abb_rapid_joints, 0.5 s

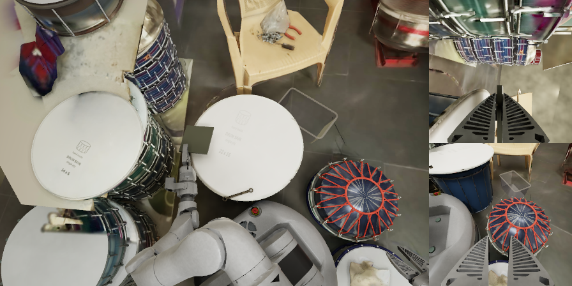R joints 40 -68 -133 -96 48 2 32, 460 -179 113, 14 60 -79, 98 -21 1, 41. L joints 110 7 -13 -91 -151 -18 -50, 49 653 76, 49 85 -20, 5 20 98, 11. Base. Camera 22 225 1204, 12 31 -94, 82 -57 -8
T_ROB_R: MoveAbsJ [39.6,-67.8,-133.4,-95.8,48.4,2.2,31.6], vmax, fine, tool0;
T_ROB_R: g_MoveTo 41.5;
T_ROB_L: MoveAbsJ [110.1,7.3,-13.0,-91.4,-151.0,-17.6,-50.3], vmax, fine, tool0;
T_ROB_L: g_MoveTo 10.7;
Set_base [0.0,0.0,0.0];

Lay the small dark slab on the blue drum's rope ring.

T_ROB_R: g_MoveTo 42.9;
T_ROB_L: MoveAbsJ [114.1,5.6,-12.0,-101.5,-149.3,-23.7,-48.3], vmax, fine, tool0;
T_ROB_L: g_MoveTo 0.0;
